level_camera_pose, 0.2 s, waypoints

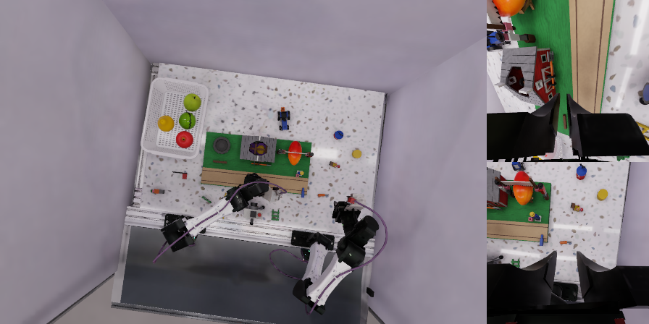R 380 1196 -120, 1 68 73, 100 1 -2, 34. L 45 1323 -15, 44 84 32, -15 42 -90, 14. Camera 1429, -1 100 4, 100 1 0
R595799220501568573600501498034 L511831246544584532485542410014

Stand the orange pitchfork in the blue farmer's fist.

R594798221497566575600502502034 L516832252548580537488548413013
